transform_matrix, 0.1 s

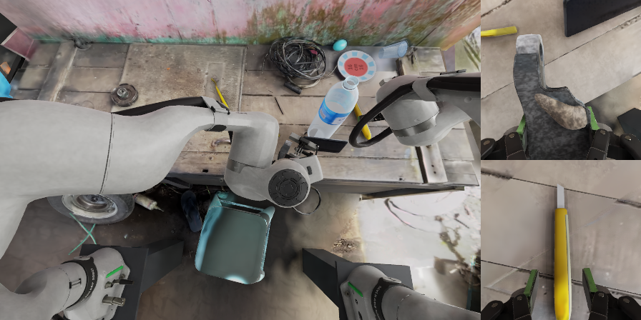R 604 -492 48, 36 11 -93, 26 -96 -1, 57. L 377 -163 74, 34 -16 -93, -43 -90 0, 66. Camera 213 -36 727, 28 4 -96, 6 -100 -3
right matrix: 0.895 0.264 0.361 0.604 0.241 -0.964 0.108 -0.492 0.376 -0.009 -0.926 0.048; gripper: 0.057
left matrix: 0.836 -0.432 0.338 0.377 -0.401 -0.902 -0.161 -0.163 0.375 -0.001 -0.927 0.074; gripper: 0.066

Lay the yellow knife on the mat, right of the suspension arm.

right matrix: 0.895 0.263 0.360 0.606 0.241 -0.965 0.106 -0.494 0.375 -0.008 -0.927 0.035; gripper: 0.056
left matrix: 0.836 -0.431 0.339 0.376 -0.400 -0.902 -0.161 -0.163 0.375 -0.001 -0.927 0.074; gripper: 0.026
